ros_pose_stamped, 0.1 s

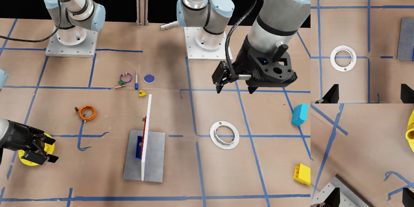R 648 -288 111, 9 63 -77, -78 -43 -45, 88. L 549 264 354, 7 0 -100, 0 -100 0, 88. Camera 850 11 814, -49 6 -87, 2 100 6
right_pose: {position: {x: 0.6481, y: -0.2882, z: 0.1108}, orientation: {x: -0.840, y: 0.425, z: 0.107, w: 0.320}}
right_gripper: {position: 0.0876}
left_pose: {position: {x: 0.5489, y: 0.2639, z: 0.3541}, orientation: {x: -0.999, y: 0.000, z: -0.034, w: 0.000}}
left_gripper: {position: 0.0876}

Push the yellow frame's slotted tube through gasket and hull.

right_pose: {position: {x: 0.6311, y: -0.3511, z: 0.0930}, orientation: {x: -0.769, y: 0.584, z: 0.127, w: 0.225}}
